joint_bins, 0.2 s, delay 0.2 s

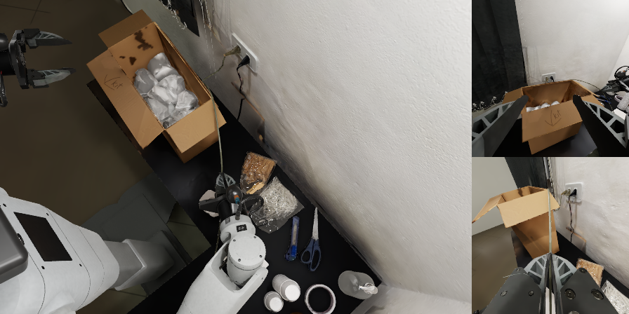R joints -98 -73 85 -112 -3 35 60, 377 -20 259, 36 80 -47, 85 -50 -19, 3. L joints 129 -78 -162 -124 -29 29 -76, 254 393 444, 88 -39 -26, -40 -92 3, 82. Camera 276 -202 1108, 18 22 -96, 77 -63 0

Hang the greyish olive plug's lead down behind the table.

150 150 124 109 120 151 138 0 128 128 128 128 128 128 128 255
